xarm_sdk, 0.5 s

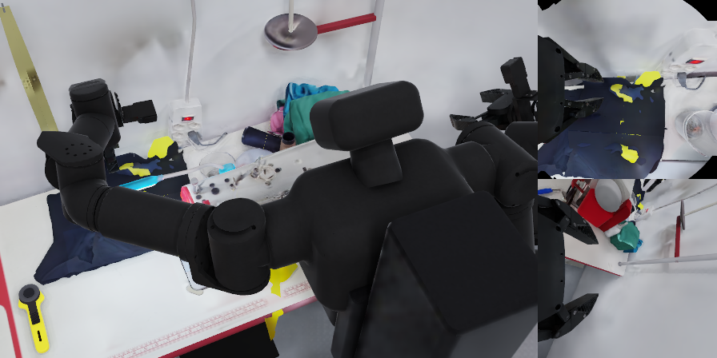R 377 -440 194, 77 31 -56, 37 -93 0, 108. L 577 384 83, 18 0 -98, -98 -2 -18, 40. Camera -519 354 1352, 57 -20 -79, -32 -95 0
right.set_servo_cartesian([377.5, -440.1, 193.5, -179.9, -55.8, 21.6])
right.set_gripper_position(850)
left.set_servo_cartesian([577.0, 384.1, 82.9, -169.4, 0.0, -89.0])
left.set_gripper_position(316)

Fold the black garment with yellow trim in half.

left.set_servo_cartesian([521.7, 427.6, 168.4, -168.0, 0.0, -88.9])
left.set_gripper_position(720)
